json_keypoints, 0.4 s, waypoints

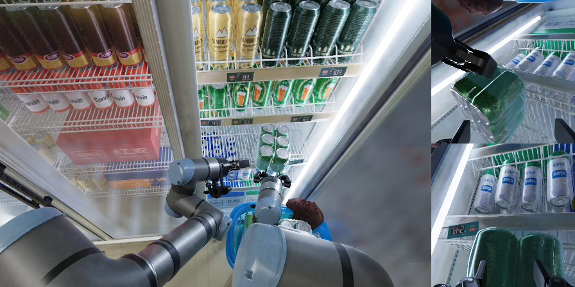R 538 -241 63, 77 -29 -57, 25 96 -14, 52. L 534 -100 130, 44 -67 -60, 23 73 -64, 87. Camera 73 2 890, 60 0 -80, -1 -100 0
{"right": {"points": [446.0, -206.7, 131.1, 529.3, -275.8, 67.8, 547.3, -206.4, 57.3]}, "left": {"points": [481.8, -19.9, 202.4, 546.7, -60.7, 95.6, 522.3, -139.2, 164.8]}}

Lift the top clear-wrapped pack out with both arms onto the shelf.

{"right": {"points": [450.1, -200.3, 119.9, 533.9, -271.7, 59.9, 550.8, -202.6, 45.2]}, "left": {"points": [475.1, -10.2, 203.7, 538.9, -50.3, 96.0, 514.2, -129.4, 164.4]}}
